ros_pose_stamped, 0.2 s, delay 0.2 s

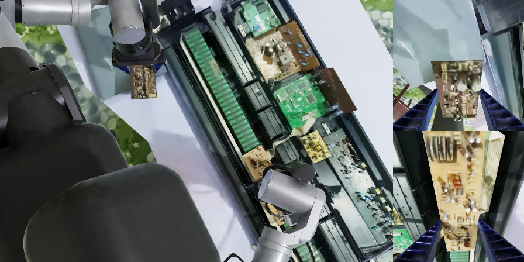R 352 -36 69, 8 10 -99, -100 1 -8, 62. L 187 377 96, -3 -10 -99, 92 -39 1, 69. Camera 151 -15 1227, 8 15 -99, 89 -45 0
right_pose: {position: {x: 0.3521, y: -0.0365, z: 0.0686}, orientation: {x: -0.702, y: 0.709, z: 0.007, w: 0.061}}
right_gripper: {position: 0.0619}
left_pose: {position: {x: 0.1867, y: 0.3767, z: 0.0961}, orientation: {x: 0.832, y: 0.552, z: -0.040, w: 0.030}}
left_gripper: {position: 0.0690}

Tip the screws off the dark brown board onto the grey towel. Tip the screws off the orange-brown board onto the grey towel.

right_pose: {position: {x: 0.3523, y: -0.0352, z: 0.0650}, orientation: {x: -0.706, y: 0.706, z: 0.007, w: 0.061}}
right_gripper: {position: 0.0785}
left_pose: {position: {x: 0.1370, y: 0.4787, z: 0.0957}, orientation: {x: 0.856, y: 0.516, z: -0.041, w: 0.023}}
left_gripper: {position: 0.0287}
